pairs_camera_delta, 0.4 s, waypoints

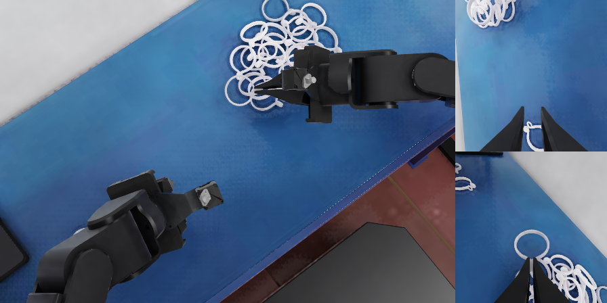R 51 -88 861, -87 2 50, -2 -100 -1, 3. L -79 56 820, 25 -27 93, 39 91 16, 19. Base. Camera 885, 0 -26 -97

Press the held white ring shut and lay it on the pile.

R: position x=+26 y=-33 z=+11 rotation rx=-10.7 ry=-0.6 rz=+10.4 grip=-3 | L: position x=-22 y=+15 z=+0 rotation rx=-8.5 ry=+0.8 rz=-13.9 grip=+1 | base forward=+0 left=+0 turn_left=+0.0
